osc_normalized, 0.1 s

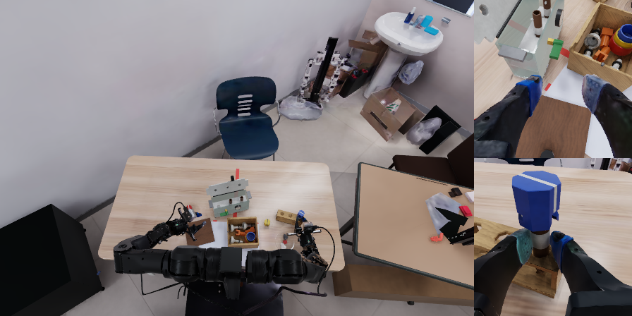R 310 -308 69, 98 14 -16, 14 -99 -1, 16. L 247 162 171, 49 -74 -46, -84 -55 -1, 36. Camera -161 -4 1321, 54 1 -84, 4 -100 1

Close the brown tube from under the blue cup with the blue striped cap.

[0.000, 0.000, 0.000, 0.000, 0.000, 0.000, 1.00, 0.000, 0.000, 0.000, 0.000, 0.000, 0.000, 0.23]
